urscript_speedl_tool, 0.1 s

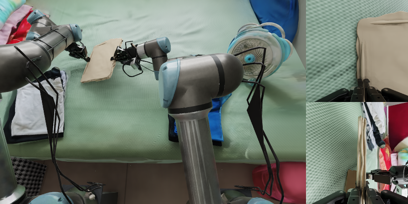R -224 725 623, -89 44 11, -44 -90 5, 8. L -397 785 676, 48 87 -6, 87 -48 -11, 5. Camera 814, -1 89 45, 100 1 0

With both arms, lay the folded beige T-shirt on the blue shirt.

speedl(in_tool([0.028, 0.125, -0.141, 0.00, 0.00, 0.00]), a=5) # right
rq_move(255) # right
speedl(in_tool([-0.025, 0.145, -0.118, 0.00, 0.00, 0.00]), a=5) # left
rq_move(254) # left
